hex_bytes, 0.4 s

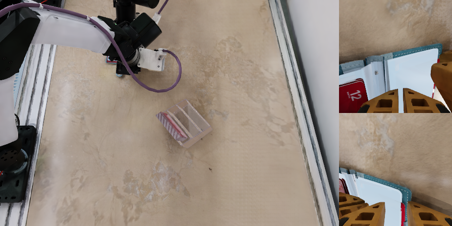R -107 735 542, -1 87 49, -9 48 -87, 19. L -126 734 596, -4 92 -39, -8 -40 -91, 0. Camera 753, 1 90 44, 100 -1 0

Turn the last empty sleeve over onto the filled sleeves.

800800800800800800CAB7EA84480D81A805837FFF
